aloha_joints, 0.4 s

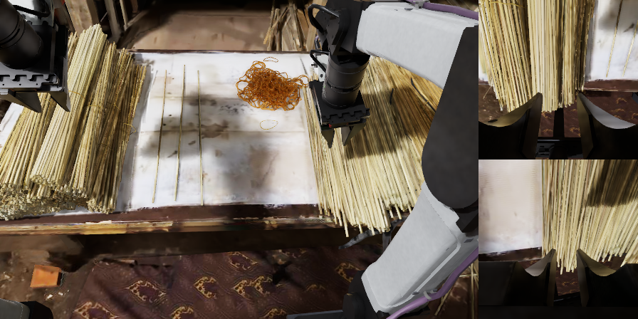R joints 1 97 76 -57 12 1, 319 -256 113, 20 -20 -96, -3 -98 20, 23. L joints -1 87 88 -64 0 0, 328 225 215, 44 0 -90, -1 -100 -1, 39. Camera -75 -4 571, 61 -11 -79, -10 -99 6
[-0.012, 1.526, 1.528, -1.121, -0.008, -0.007, 0.45, 0.026, 1.698, 1.333, -1.000, 0.206, 0.014, 0.27]

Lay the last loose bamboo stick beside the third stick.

[-0.012, 1.526, 1.528, -1.121, -0.008, -0.007, 0.47, -0.355, 1.732, 1.389, -0.927, 0.104, -0.419, 0.28]
